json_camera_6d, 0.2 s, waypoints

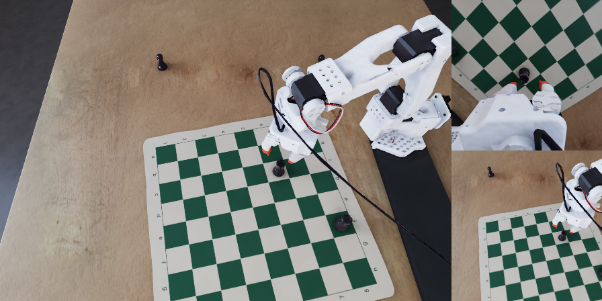R 91 6 487, 2 48 88, -89 -40 24, 34. Camera 493, -3 -48 -88
{"arm": {"position": [0.091, 0.006, 0.487], "rotation": [-0.464, 0.782, -0.417, -0.886, -0.398, 0.239], "gripper": 0.034}}

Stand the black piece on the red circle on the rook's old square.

{"arm": {"position": [0.096, 0.014, 0.482], "rotation": [-0.468, 0.777, -0.421, -0.884, -0.403, 0.238], "gripper": 0.034}}
